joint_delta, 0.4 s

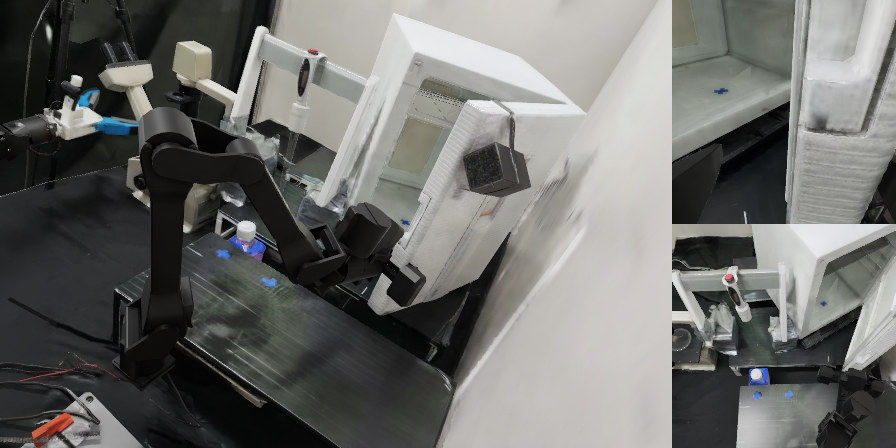R joints -38 87 33 39 -23 -5, 370 -205 156, 94 -24 -23, -25 -97 -1, 85. Camera -313 -328 616, 79 29 -54, 50 -82 28

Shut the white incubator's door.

R534491493498497500501
